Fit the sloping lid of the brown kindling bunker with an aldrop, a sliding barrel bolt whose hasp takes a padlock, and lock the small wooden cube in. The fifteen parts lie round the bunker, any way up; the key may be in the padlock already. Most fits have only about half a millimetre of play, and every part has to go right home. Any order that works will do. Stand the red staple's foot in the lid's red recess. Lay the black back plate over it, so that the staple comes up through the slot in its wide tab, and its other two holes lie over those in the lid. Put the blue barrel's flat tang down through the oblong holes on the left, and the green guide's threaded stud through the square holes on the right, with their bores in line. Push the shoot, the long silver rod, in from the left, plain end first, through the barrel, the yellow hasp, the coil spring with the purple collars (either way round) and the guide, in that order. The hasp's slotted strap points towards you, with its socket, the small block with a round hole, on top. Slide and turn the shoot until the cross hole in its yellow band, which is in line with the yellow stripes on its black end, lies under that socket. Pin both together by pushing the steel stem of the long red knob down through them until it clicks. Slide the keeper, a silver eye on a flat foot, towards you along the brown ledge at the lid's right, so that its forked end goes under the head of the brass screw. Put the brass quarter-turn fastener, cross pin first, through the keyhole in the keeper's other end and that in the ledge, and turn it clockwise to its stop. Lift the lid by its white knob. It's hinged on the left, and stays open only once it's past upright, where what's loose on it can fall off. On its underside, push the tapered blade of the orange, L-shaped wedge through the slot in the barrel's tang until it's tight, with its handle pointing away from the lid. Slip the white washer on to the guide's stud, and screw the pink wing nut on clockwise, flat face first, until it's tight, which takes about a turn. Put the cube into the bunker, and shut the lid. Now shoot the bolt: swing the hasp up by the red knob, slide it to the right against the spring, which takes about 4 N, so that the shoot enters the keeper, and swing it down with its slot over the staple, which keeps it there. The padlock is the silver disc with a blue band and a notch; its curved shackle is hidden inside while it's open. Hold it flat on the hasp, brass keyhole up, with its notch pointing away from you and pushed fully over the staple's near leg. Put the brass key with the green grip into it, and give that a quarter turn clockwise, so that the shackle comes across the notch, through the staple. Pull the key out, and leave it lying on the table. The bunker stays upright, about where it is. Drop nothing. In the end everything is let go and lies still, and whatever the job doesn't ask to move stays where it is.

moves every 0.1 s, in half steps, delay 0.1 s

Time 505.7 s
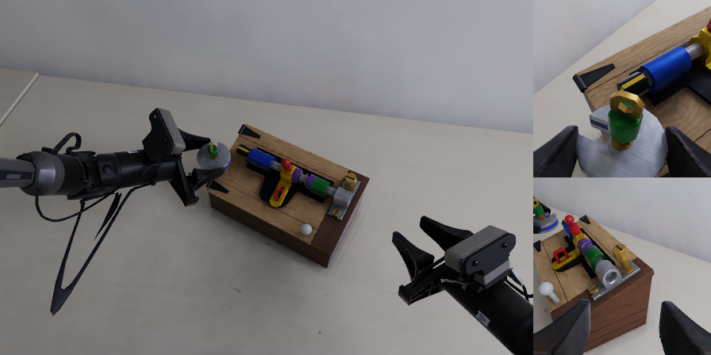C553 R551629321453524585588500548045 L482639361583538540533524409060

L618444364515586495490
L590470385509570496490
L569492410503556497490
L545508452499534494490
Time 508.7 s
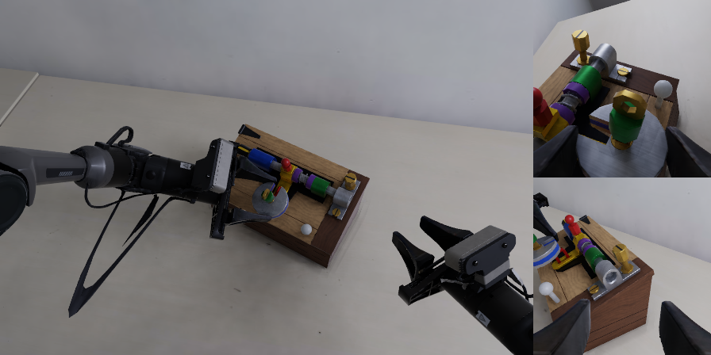C553 R551629321453524585588500548045 L502642342593536498486530406060

L501536514492500500490
L501534514494500499490
L501524514
L503516514
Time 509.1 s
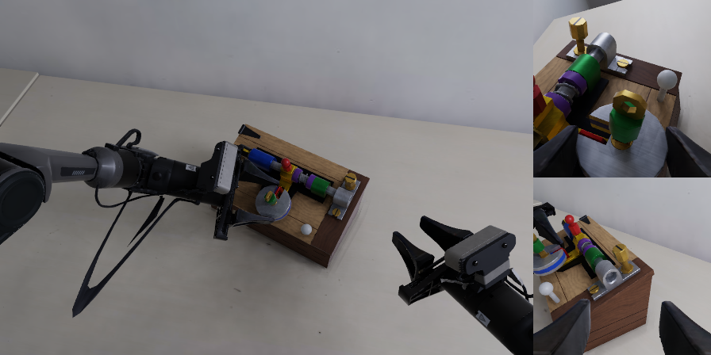C553 R551629321453524585588500548045 L503646343593536496486528405060

L502510510
L499510506
L498510509
L496508509
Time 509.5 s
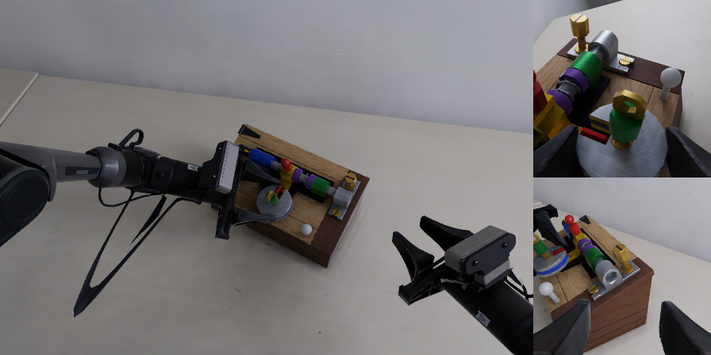C553 R551629321453524585588500548045 L503646344594535496486527405060

L496508509
L498508509
L497508507
L497506507
L497502505
L497502505
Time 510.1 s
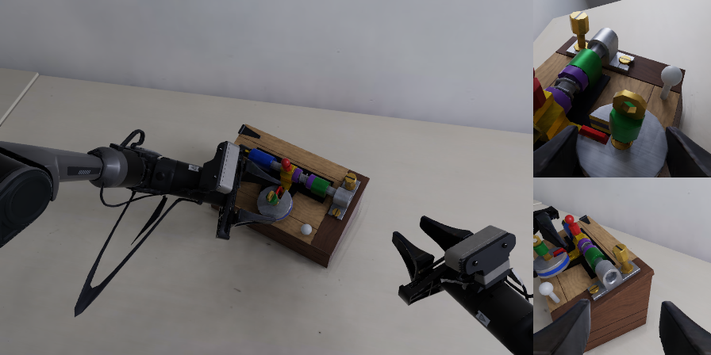C553 R551629321453524585588500548045 L504647344594535495485527405060

L497502505
L497502505
L497502505
L499502504
L499502504
L499502504
L498502502
L498502502
L497502503502500502490
L497504503503500503490
L497502505505498505490
L495504505507498505490
L495504505505498505490
L495502503505498505490
L497502503505498503490
